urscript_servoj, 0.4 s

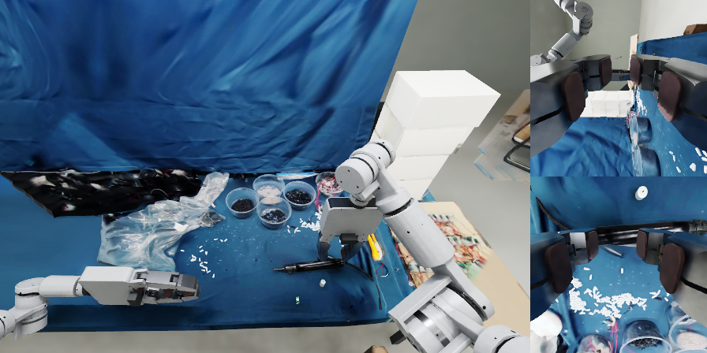R joints 138 -98 54 78 25 -120 42, 487 -249 81, 1 1 -100, 0 100 1, 64. L joints -87 -61 113 -57 54 -88 41, 345 178 148, 1 -100 -1, 0 1 -100, 36. Torso joints 362. Base. Camera 58 1 864, 72 -1 -70, 0 -100 2
servoj([2.4136, -1.7183, 0.9408, 1.3645, 0.4325, -2.1002, 0.7382]) # right
rq_move(94) # right
servoj([-1.5124, -1.0685, 1.9676, -0.9874, 0.9469, -1.5395, 0.7243]) # left
rq_move(164) # left
set_torso([0.362])
set_base([0.000, 0.000, 0.0000])

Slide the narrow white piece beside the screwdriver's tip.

rq_move(95) # right
rq_move(166) # left
set_base([0.019, 0.004, 0.0000])
